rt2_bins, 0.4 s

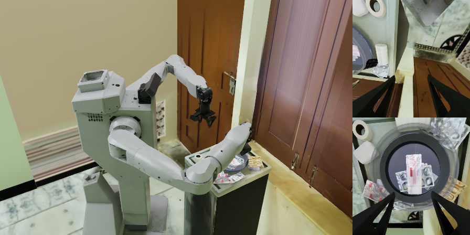R 578 -44 80, -12 18 -98, 86 51 -1, 82. L 417 194 127, 5 4 -100, -69 72 -1, 73. Base. Head -6 47. Camera 307 -1476 1309, -3 82 -56, 100 4 0

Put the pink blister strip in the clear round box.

0 87 132 181 130 129 129 1 128 128 128 128 128 128 51 128 128 128 128 128
